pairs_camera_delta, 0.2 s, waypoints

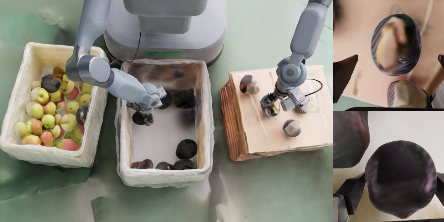R -112 31 1946, -13 32 94, 55 81 -20, 78. L 442 -34 1768, 0 33 94, -89 44 -16, 99. Camera 1924, 2 -34 -94

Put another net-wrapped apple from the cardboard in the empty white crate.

R: position x=+0 y=+0 z=+5 rotation rx=+0.1 ry=-0.2 rz=-0.1 grip=-11 | L: position x=+0 y=+1 z=+6 rotation rx=+0.1 ry=+0.0 rz=+0.0 grip=-1
